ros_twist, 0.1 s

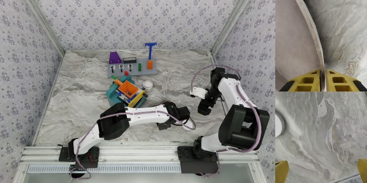R 239 -363 101, 0 0 -100, 88 -48 0, 85. L 178 -124 26, 29 7 -95, -94 -18 -30, 4. Camera -112 -3 855, 50 1 -86, 0 -100 -1

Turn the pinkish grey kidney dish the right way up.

right_twist: {linear: {x: 0.000, y: 0.000, z: 0.000}, angular: {x: 0.00, y: 0.00, z: 0.00}}
right_gripper: {position: 0.084}
left_twist: {linear: {x: 0.000, y: 0.000, z: 0.000}, angular: {x: 0.00, y: 0.00, z: 0.00}}
left_gripper: {position: 0.000}
